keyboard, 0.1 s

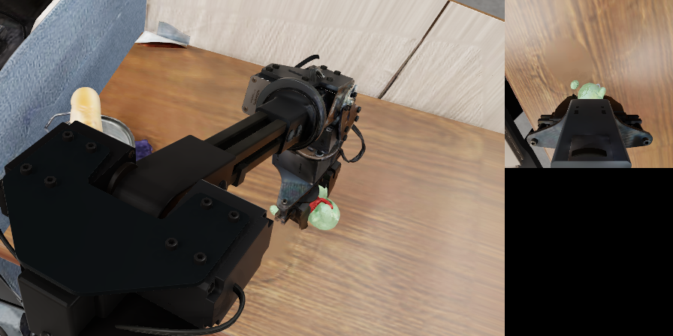R 54 527 323, -1 100 -2, 59 2 81, 30. Camera 589, 0 82 57, 100 0 0

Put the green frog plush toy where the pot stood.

> a10 s3 x30
